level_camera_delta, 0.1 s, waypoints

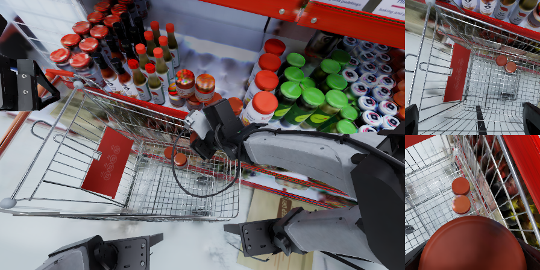R 15 532 248, -44 82 37, 58 -5 81, 63. L -282 242 189, -4 87 49, 100 1 7, 87. Camera 562, 5 89 45, 100 -5 0

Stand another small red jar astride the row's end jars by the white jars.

R523424528501504503477 L501501500499502500499
